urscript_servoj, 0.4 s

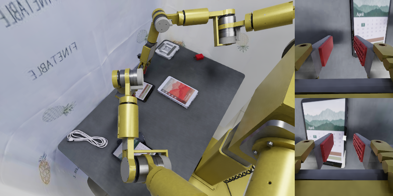R joints -32 100 -146 42 49 -74 -146, 620 -110 60, 10 27 -96, 15 -96 -26, 38. L joints -133 -99 141 -71 -32 84 -57, 563 68 57, 16 -32 -93, 4 -94 33, 38. Camera 187 444 876, 32 -44 -84, -82 -58 0
servoj([-0.5499, 1.7477, -2.5566, 0.7331, 0.8541, -1.2886, -2.5481]) # right
rq_move(139) # right
servoj([-2.3149, -1.7312, 2.4590, -1.2347, -0.5508, 1.4637, -0.9978]) # left
rq_move(138) # left

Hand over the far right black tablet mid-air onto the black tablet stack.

rq_move(131) # right
servoj([-2.4077, -1.7798, 2.5760, -1.0454, -0.5623, 1.2848, -1.0737]) # left
rq_move(133) # left
